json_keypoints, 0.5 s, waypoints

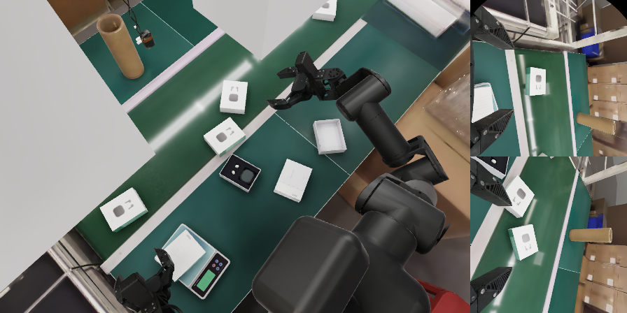R 479 -440 187, 75 30 -59, 38 -93 0, 108. L 375 232 196, 81 -11 -58, -15 -99 -3, 108. Camera 166 59 1075, 24 -25 -94, -72 -69 0
{"right": {"points": [389.2, -476.4, 258.3, 454.6, -380.7, 187.0, 503.2, -499.2, 187.6]}, "left": {"points": [278.4, 244.8, 265.8, 365.5, 168.8, 194.1, 384.6, 295.4, 197.6]}}

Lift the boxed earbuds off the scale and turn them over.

{"left": {"points": [282.6, 258.8, 263.3, 336.8, 165.2, 180.9, 391.3, 281.0, 184.6]}}
